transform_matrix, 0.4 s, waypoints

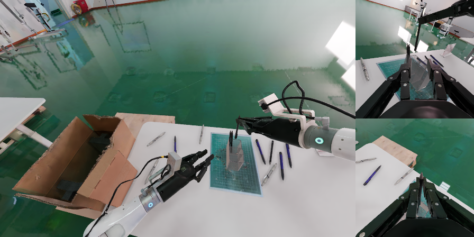R 621 -82 240, 60 57 -56, 67 -74 -4, 7. L 469 28 185, 77 -63 -10, -57 -76 30, 31. Camera 215 21 707, 61 26 -75, 25 -96 -12
right matrix: 0.436 0.675 0.596 0.621 0.355 -0.737 0.575 -0.082 0.827 -0.039 -0.561 0.240; gripper: 0.007
left matrix: 0.267 -0.574 0.774 0.469 0.177 -0.760 -0.625 0.028 0.947 0.303 -0.101 0.185; gripper: 0.031

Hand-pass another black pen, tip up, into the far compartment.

right matrix: 0.438 0.670 0.600 0.622 0.348 -0.741 0.574 -0.085 0.829 -0.043 -0.557 0.239; gripper: 0.000
left matrix: 0.270 -0.573 0.774 0.466 0.173 -0.761 -0.625 0.029 0.947 0.302 -0.106 0.182; gripper: 0.032
